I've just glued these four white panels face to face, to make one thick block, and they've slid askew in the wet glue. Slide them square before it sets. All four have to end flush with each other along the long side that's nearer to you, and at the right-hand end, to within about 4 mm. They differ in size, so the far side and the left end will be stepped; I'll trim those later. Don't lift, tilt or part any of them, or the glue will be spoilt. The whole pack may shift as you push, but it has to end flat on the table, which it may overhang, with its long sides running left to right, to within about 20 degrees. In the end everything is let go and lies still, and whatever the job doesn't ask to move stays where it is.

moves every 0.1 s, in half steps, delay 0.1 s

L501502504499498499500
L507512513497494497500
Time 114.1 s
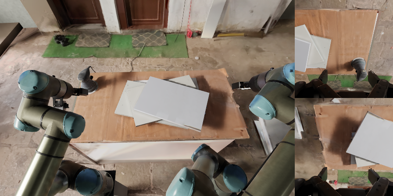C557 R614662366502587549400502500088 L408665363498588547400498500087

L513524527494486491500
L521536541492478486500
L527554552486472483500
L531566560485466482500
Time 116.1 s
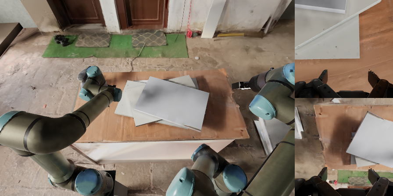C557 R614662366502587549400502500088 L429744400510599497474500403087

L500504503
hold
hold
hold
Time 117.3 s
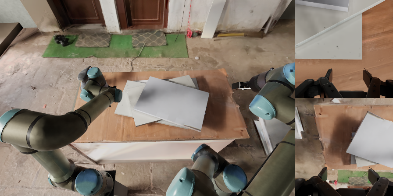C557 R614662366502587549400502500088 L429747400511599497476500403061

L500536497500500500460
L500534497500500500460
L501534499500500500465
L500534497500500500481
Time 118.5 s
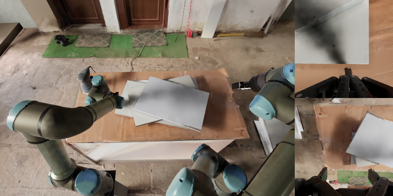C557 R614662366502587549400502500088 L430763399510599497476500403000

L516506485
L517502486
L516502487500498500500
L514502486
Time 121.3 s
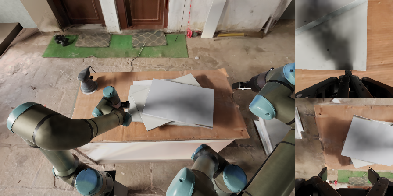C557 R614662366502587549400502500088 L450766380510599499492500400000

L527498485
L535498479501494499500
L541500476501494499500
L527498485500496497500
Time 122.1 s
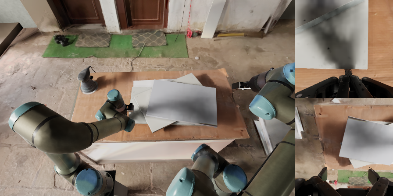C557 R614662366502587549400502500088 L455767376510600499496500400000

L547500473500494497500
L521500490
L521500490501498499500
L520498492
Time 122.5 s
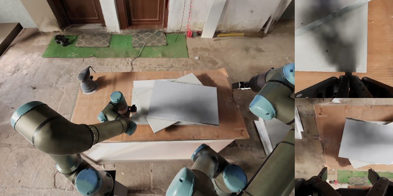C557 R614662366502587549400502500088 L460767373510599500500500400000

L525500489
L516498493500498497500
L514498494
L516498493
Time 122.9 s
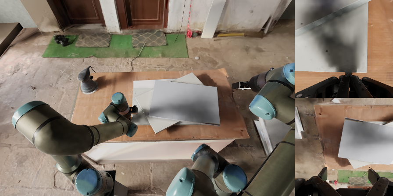C557 R614662366502587549400502500088 L463768372510599500501500400000

L516498493
L514498494
L513496496501498499500
L513496496
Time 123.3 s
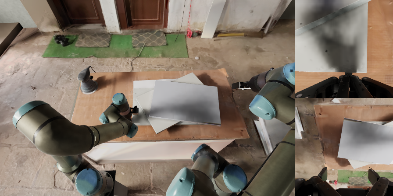C557 R614662366502587549400502500088 L464768371510599500502500400000

L513496496
L511498497
L511500497
L511500497
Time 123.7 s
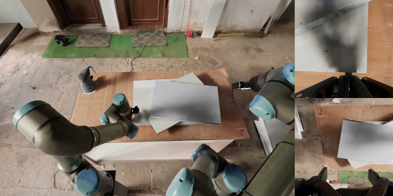C557 R614662366502587549400502500088 L465768370510599500503500400000

L513498496
L511498494500500500500
L511498494
L510498496
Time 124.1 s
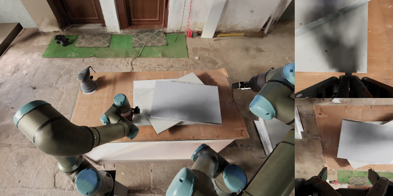C557 R614662366502587549400502500088 L466768370510600501503500400000

L510498496500498497500
L510498496
L510498496
L508496497
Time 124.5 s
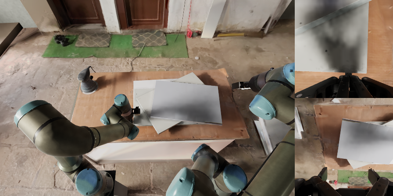C557 R614662366502587549400502500088 L466768369510600501504500400000

L507496499
L507496499
L500500500500500500500
hold
L497500500
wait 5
R500500500500500500460 L494490500
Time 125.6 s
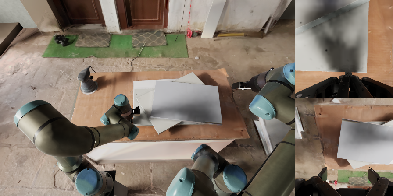C557 R614662366502587549400502500088 L466768369510600501504500400000

R500500500500500500460 L487482499
R500500500500500500460 L487472499
R500500500500500500460 L494468500
R500500500500500500460 L499466501
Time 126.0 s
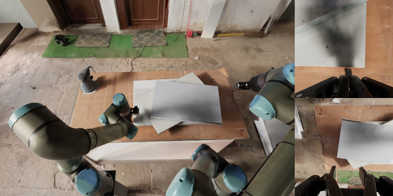C557 R614662366502587549400502500050 L464765369510600500504500400000

R500500500500500500460 L499464501
R500500500500500500467 L499466501
R500500500500500500484 L499472501
R500500500500500500493 L499474501
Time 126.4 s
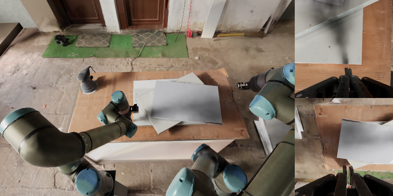C557 R614662366502587549400502500004 L464759369510600500504500400000

L499470501
L500466500
L500466500
L500470500
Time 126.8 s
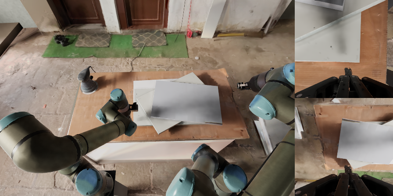C557 R614662366502587549400502500000 L464754369510600500504500400000

L500472503
L500476503
L499476501
L500484500
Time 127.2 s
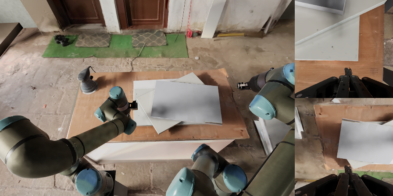C557 R614662366502587549400502500000 L464749369510600500504500400000

L500484500
L501486501
L501482501
L500486500
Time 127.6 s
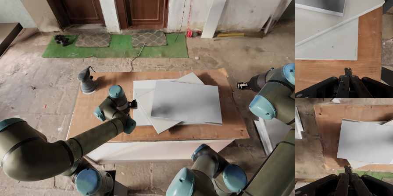C557 R614662366502587549400502500000 L463747369510600500504500400000

L499486501
L499488501
L500488503
L500488500
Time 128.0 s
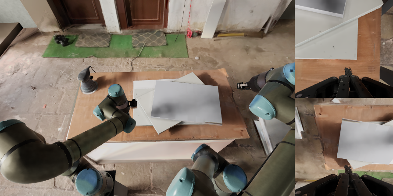C557 R614662366502587549400502500000 L463745369510600500504500400000

L500490500
L500490500
L501492501
L501492501
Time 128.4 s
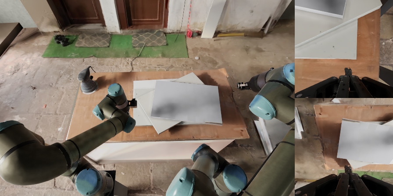C557 R614662366502587549400502500000 L463743369510600500504500400000

L501492501
L500492500
L500492500
L500492500
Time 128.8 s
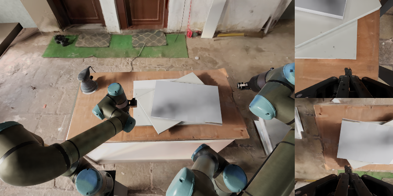C557 R614662366502587549400502500000 L463742369510600500504500400000

L501492501
L501492501
L500494500
L500492500
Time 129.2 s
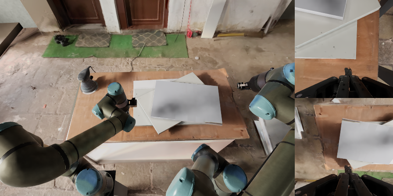C557 R614662366502587549400502500000 L463741369510600500504500400000

L500494500
L501496501
hold
hold
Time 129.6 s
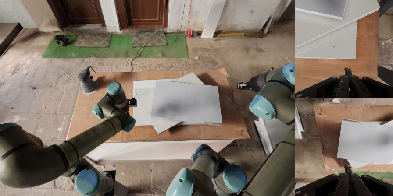C557 R614662366502587549400502500000 L463740369510600500504500400000

hold
L503496506499502499500
L510492513499506499500
L521488527499512499500
L532484541500520497500
L545480557500526497500
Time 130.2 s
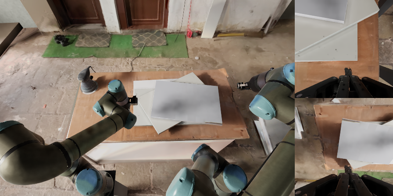C557 R614662366502587549400502500000 L466739372511599500499500400000

L552476569500532497500
L562474579500538497500
L568474591501544496500
L573476599501546493500
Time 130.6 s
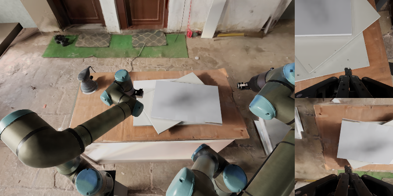C557 R614662366502587549400502500000 L476734385513599497478500402000

L576480605501548493500
L577484609503552492500
L579490613504556493500
L577496615504558490500
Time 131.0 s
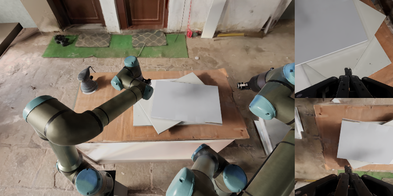C557 R614662366502587549400502500000 L490730405516598494448504415000

L576502613504556490500
L572510612504556490500
L569516609507556490500
L562522602507556490500
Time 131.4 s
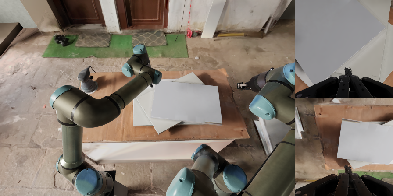C557 R614662366502587549400502500000 L504730426520598491421511439000

L556528596507556487500
L552532589506554489500
L546536581509550489500
L541538572509546489500
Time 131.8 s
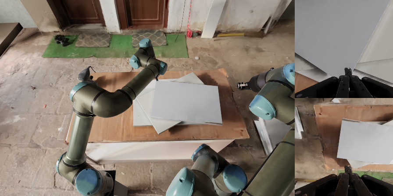C557 R614662366502587549400502500000 L515734444524596488406520471000

L532538564509544489500
L527538555507540490500
L521536544506536492500
L517532537504528493500
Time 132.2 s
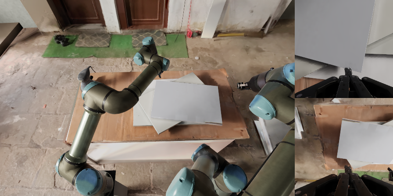C557 R614662366502587549400502500000 L521740455527595486404527498000

L513526527503524494500
L508522520504516496500
L504516510503510497500
L503508506
